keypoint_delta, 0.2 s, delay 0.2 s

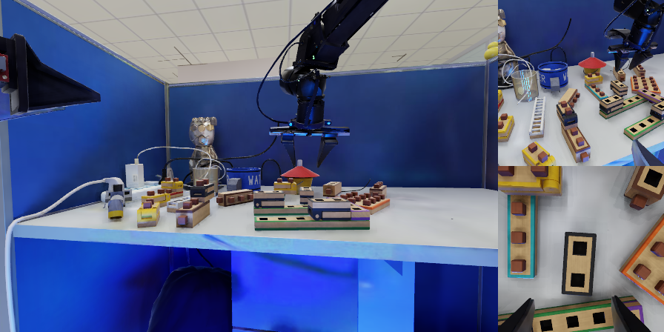R 134 17 536, 3 92 38, 99 3 -15, 50. L -211 -68 273, 54 -1 84, 84 0 -54, 88. Camera 124, 0 4 100, 100 1 0

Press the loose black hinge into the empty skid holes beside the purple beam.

R498514514500508483509505476 L500500500500500500500500500
